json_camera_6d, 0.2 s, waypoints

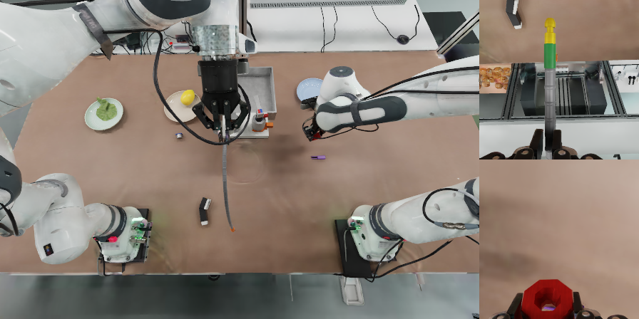R 351 -103 930, 9 50 86, 95 -31 8, 43. L -35 -49 481, 3 88 47, 100 -1 -4, 9. Camera 937, -1 -35 -94
{"right": {"position": [0.351, -0.103, 0.930], "rotation": [-0.306, -0.807, 0.505, 0.948, -0.310, 0.079], "gripper": 0.043}, "left": {"position": [-0.035, -0.049, 0.481], "rotation": [0.031, -0.475, 0.879, 0.999, -0.014, -0.042], "gripper": 0.009}}

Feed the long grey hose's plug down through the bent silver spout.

{"right": {"position": [0.315, -0.097, 0.919], "rotation": [-0.300, -0.886, 0.354, 0.954, -0.283, 0.100], "gripper": 0.003}, "left": {"position": [-0.028, -0.055, 0.488], "rotation": [0.002, -0.486, 0.874, 1.000, -0.020, -0.013], "gripper": 0.000}}
